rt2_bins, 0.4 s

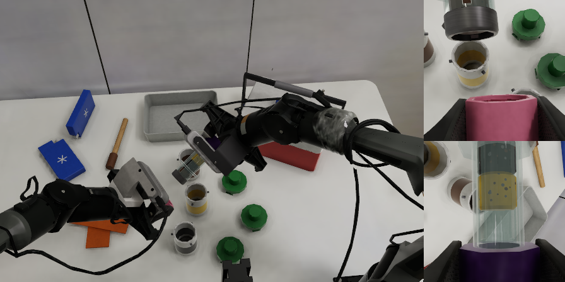R 277 -22 232, 40 46 -79, 51 61 61, 46. L 190 93 175, 30 -68 -67, -88 -46 7, 42. Camera -211 34 919, 58 -6 -81, -10 -99 0

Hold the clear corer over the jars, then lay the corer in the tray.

0 128 128 128 128 128 128 255 128 128 129 127 129 129 255
